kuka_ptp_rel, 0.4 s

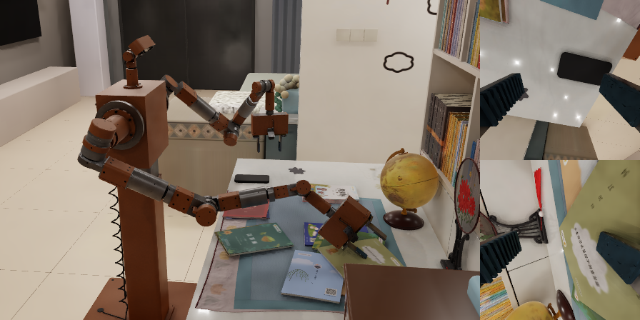R joints 154 -95 -99 -36 -22 49 124, 844 -268 70, 81 -23 -54, -52 15 -84, 88. L joints -134 -68 115 -111 -51 136 29, 469 411 153, 1 0 -100, -97 -26 -1, 88. Torso joints 65. Base. Head 0 52. Camera 589 -1722 877, -11 93 -34, 99 12 0

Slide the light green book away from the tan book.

R: PTP_REL {A1 -0.53, A2 -0.28, A3 -0.09, A4 -1.26, A5 -0.12, A6 0.86, A7 -0.01}
R: GRIP(88.0)
L: GRIP(87.6)
SET_base({forward 0.0, left 0.0, turn_left -0.05})
